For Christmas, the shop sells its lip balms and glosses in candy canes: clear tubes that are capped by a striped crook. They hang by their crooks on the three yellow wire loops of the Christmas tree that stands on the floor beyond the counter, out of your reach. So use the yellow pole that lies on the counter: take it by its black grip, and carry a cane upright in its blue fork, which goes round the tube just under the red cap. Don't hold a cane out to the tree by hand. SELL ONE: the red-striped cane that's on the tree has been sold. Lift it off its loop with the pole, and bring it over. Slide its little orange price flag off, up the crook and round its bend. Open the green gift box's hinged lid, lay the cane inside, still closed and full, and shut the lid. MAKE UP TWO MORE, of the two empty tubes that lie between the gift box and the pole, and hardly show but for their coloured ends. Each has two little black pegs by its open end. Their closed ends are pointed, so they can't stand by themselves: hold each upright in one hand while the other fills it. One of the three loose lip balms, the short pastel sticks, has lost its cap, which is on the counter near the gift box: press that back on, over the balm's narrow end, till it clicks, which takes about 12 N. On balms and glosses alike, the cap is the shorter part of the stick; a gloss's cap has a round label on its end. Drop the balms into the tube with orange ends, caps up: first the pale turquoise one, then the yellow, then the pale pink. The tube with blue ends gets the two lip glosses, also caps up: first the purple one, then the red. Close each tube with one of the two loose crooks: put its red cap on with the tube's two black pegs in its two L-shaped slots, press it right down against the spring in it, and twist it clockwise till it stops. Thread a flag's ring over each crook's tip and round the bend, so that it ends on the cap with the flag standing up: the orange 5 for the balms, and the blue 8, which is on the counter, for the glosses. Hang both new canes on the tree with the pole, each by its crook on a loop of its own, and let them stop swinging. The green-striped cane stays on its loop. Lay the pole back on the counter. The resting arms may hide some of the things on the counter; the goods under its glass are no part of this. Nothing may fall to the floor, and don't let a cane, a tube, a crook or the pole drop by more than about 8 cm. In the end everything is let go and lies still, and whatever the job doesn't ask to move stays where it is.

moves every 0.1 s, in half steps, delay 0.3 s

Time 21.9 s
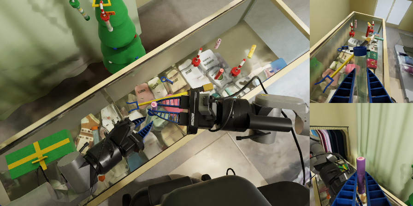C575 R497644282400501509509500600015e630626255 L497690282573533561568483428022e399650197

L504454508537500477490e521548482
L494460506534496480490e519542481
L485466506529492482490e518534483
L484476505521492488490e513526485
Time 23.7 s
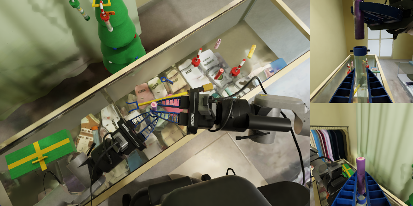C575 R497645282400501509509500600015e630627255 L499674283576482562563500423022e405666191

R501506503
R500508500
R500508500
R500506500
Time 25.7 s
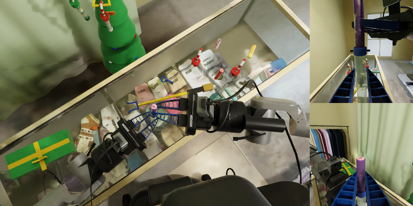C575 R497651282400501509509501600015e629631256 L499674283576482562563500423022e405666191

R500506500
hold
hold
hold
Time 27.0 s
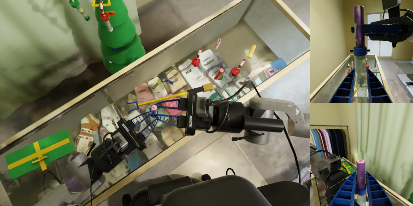C575 R497653282400500509509501600037e629632256 L499674283576482562563500423022e405666191

hold
hold
hold
hold
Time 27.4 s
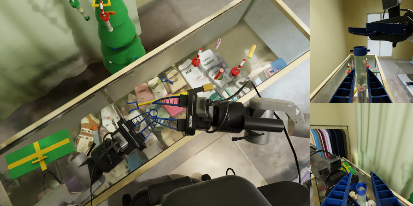C575 R497653282400500509509501600040e629633256 L499674283576483562563500423022e405666191

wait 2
R499498502e500504500
R494496506503502503500e497518501
R488492517506506506500e494540500
R483490526508510509500e490558499
R483484539510516509500e487574494
R489482551509520511500e482588484
R501480568508526513500e478600472
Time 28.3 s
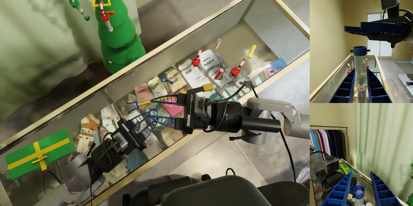C575 R495652285401496513513496599040e628641255 L499674283576483562563500423022e405666191

R515486587506534513500e472604457
R538494603503540509500e466604443
R564510612498546506500e461602426
R593530619492550504500e452600408
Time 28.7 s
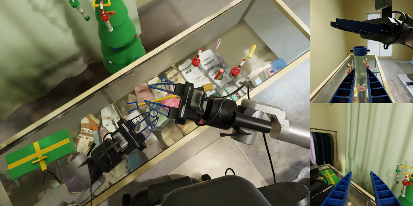C575 R494649298406487530532491594040e623659249 L499674283576483562563500423022e405666191

R620554615489554501500e447588398
R641578603484554497500e442572395
R656600581477552492500e438558393
R666616557473550491500e435544396
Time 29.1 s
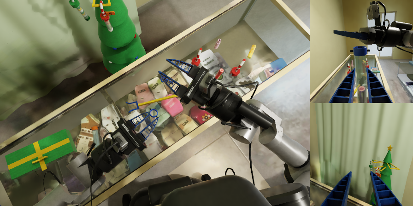C575 R511655321422487561562493578040e614678233 L499674283576483562563500423022e405666191

R665624529472546489500e436530401
R654626505472540491500e438518412
R635614486473534491500e445510425
R611598476477528492500e454504441
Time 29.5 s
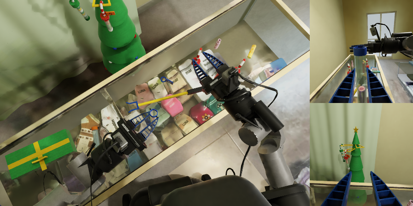C575 R543678334447506585585498553040e601689213 L499674283576483562563500423022e405666191

R582572475483520494500e466500457
R549544480488512498500e479500474
R520516492496504501500e492500491
R505502497
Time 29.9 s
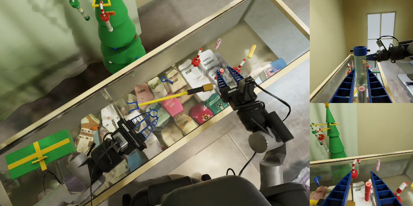C575 R566698330466522591594499535040e592691200 L499674283576483562563500423022e405666191

hold
hold
hold
R498510506e498502506
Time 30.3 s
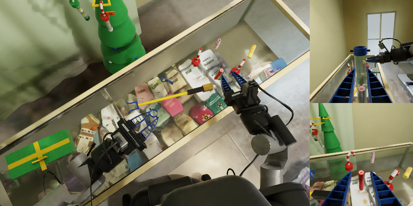C575 R568700329467524591594500534040e590691198 L499674283576483562563500423022e405666191

R491534520e501506517
R484560537e502508532
R480576542e504510539
R482576534e505508537
R489554522e503504524
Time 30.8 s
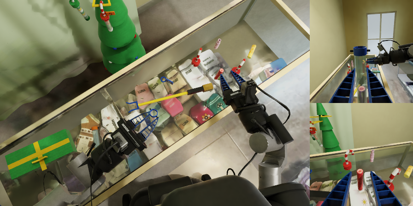C575 R568707333468524592594500533040e590691201 L499674283576483562563500423022e405666191

R494524511e502502513
R496502505
R497498501
hold
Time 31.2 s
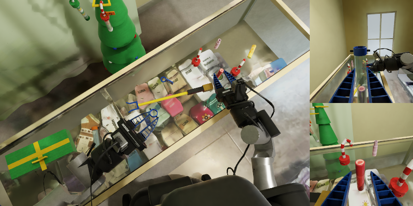C575 R566718337468524591594500533040e591692205 L499674283576483562563500423022e405666191

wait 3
R497500501500500500461
R497500501500500500461
R500500500500500500476
R500500500500500500486
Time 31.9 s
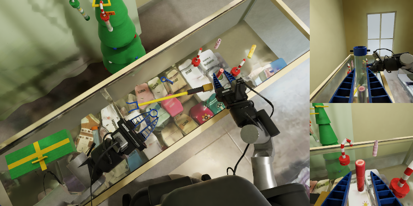C575 R566718337468524591594500533025e591692206 L499674283576483562563500423022e405666191

R500500500500500500486
R500500500500500500486
R498498499
R498498499
R500500500
hold
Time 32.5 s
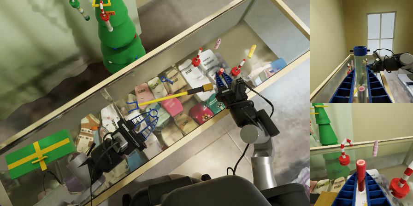C575 R565718337468524591594500533015e591693206 L499674283576483562563500423022e405666191

hold
R500454500
R500410500
R503426505
R503472505e512498502
Re515496501
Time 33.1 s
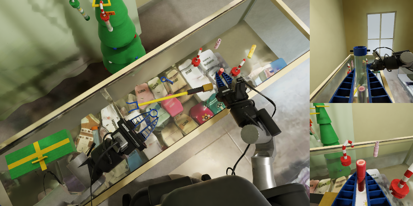C575 R565710337467526591594501534015e590693206 L499674283576483562563500423022e405666191

hold
hold
hold
R484486503501496503490e500502506
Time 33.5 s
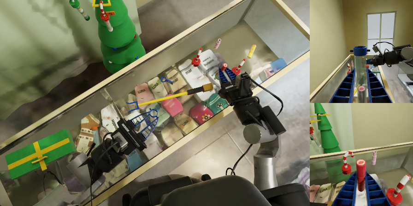C575 R565706338468524591594500533015e590693207 L499674283576483562563500423022e405666191

R438444509503482511490e507502530
R377384510508464521490e515504562
R329332494511448525490e519500589
R303308454511434523490e521492608
R298302404512424515490e519482620
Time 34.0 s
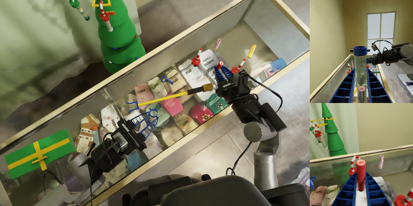C575 R553696338454520587589508545015e591693214 L499674283576483562563500423022e405666191

R316324357512420502490e518470624
R351358326514422490490e515460621
R396406318513430479490e510452609
R436448338513444475490e507452589
